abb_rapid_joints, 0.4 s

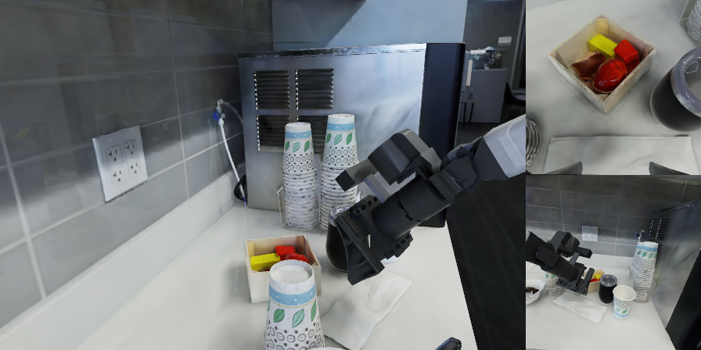R joints -1 94 60 -12 0 0, 411 -8 79, 69 -1 -72, -3 -100 -1, 73. Camera 190 499 428, 62 -72 -31, -76 -64 -5
MoveAbsJ [-1.3,93.8,59.6,-12.0,-0.2,0.4], vmax, fine, tool0;
g_MoveTo 73.4;

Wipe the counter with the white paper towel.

MoveAbsJ [-1.6,95.6,57.8,-11.4,-0.3,0.0], vmax, fine, tool0;
